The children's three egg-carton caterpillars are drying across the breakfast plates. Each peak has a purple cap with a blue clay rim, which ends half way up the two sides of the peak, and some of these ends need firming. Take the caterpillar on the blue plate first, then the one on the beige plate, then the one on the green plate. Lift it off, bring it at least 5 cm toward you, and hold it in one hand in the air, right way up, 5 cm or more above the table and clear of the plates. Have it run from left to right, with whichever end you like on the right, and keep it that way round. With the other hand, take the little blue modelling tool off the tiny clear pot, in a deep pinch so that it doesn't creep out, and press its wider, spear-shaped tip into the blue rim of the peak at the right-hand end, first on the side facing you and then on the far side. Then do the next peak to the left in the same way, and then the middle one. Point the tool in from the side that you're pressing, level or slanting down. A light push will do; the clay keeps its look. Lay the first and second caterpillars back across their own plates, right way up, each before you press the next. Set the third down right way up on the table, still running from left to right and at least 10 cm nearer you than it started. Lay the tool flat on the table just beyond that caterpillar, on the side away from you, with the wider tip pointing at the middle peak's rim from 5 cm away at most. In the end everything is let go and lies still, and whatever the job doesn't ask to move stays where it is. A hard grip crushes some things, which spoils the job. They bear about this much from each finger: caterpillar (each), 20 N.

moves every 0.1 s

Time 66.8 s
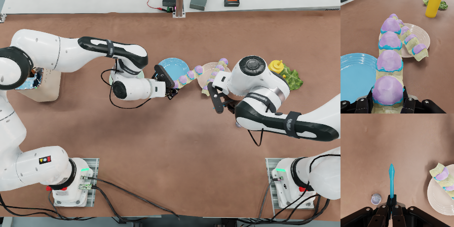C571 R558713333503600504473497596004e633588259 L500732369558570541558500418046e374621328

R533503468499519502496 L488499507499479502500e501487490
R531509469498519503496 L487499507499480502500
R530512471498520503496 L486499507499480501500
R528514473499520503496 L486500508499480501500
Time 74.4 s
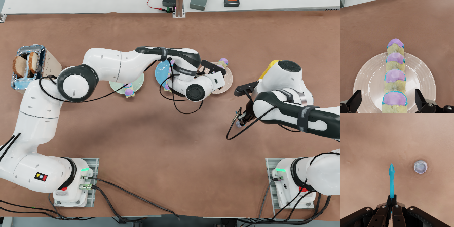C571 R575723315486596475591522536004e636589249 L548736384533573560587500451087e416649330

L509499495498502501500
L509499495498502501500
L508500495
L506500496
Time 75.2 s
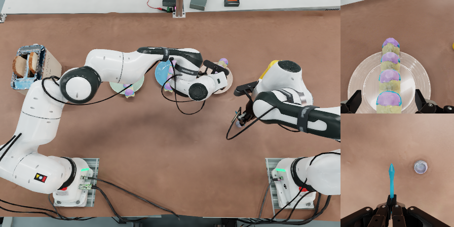C571 R575723315486596475591522536004e636589249 L551736383534574558586500450087e417649329

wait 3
L499511499
L499520499
L499526499
L501522499
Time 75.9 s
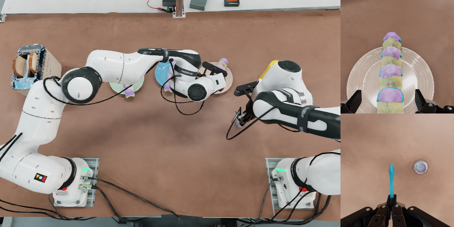C571 R575723315486596475591522536004e636589249 L549741382533576556586500450087e418651330

L503518500
L505513501
L505510503503500499500
L505509503504500498500
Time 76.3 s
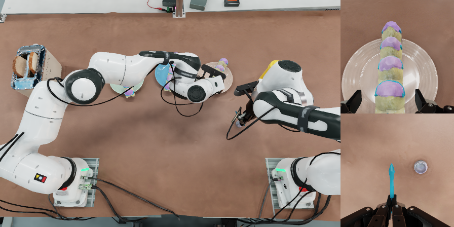C571 R575722315486596476591522536004e636589248 L549746382532577555586500450087e418654330

L505508504504500498500
L505507504504499498500
L505507503504499498500
L505506503504499498500
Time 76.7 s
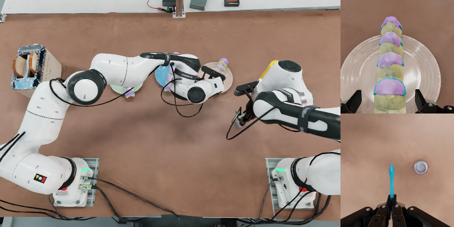C571 R575722315486596476591522536004e636589248 L549750382532577555586500449087e419656330

L505503503504499498500
L505501504504499497500
L505498504504499497500
L505497504504499497500
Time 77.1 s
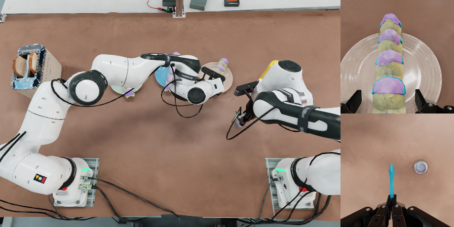C571 R575722315486596476591522536004e636589248 L549751381532577555586500449087e419657330

L504497504504499497500
L504497504504499497500
L504498502503499498500
L503499501
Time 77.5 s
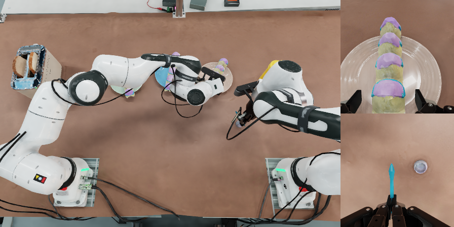C571 R575723315486596475591522536004e636589248 L550751382533575557586500449087e420657330

L502499501
hold
hold
hold
